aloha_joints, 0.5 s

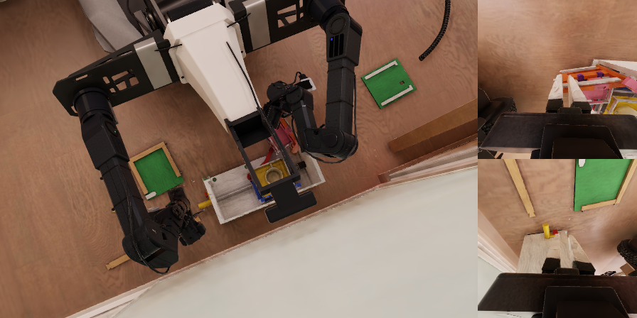R joints 16 97 -38 -21 -6 105, 199 -243 152, -20 11 -97, -97 9 21, 13. L joints -53 125 -19 -52 57 -135, 53 178 172, 1 25 -97, 100 -3 0, 8. Camera 328 -115 1494, -13 6 -99, 42 91 0
[-0.921, 2.173, -0.333, -0.909, 1.001, -2.349, 0.08, 0.287, 1.700, -0.670, -0.362, -0.099, 1.840, 0.13]

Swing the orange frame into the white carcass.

[-0.931, 2.231, -0.470, -0.808, 1.012, -2.361, 0.07, 0.287, 1.700, -0.670, -0.362, -0.099, 1.840, 0.14]
